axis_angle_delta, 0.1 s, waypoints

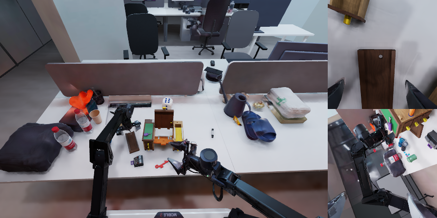R 248 -13 265, 54 81 -24, -45 4 -89, 82. L 499 246 60, 17 6 -98, 34 -94 0, 83. Camera -57 29 865, 69 -2 -72, -2 -100 1

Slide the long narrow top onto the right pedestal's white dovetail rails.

right position: 0.0 0.1 0.3; rotation: 0.52 -0.64 0.56 1.0; gripper: 8.3
left position: 0.0 0.1 0.0; rotation: 0.72 0.35 0.60 0.5; gripper: 8.3
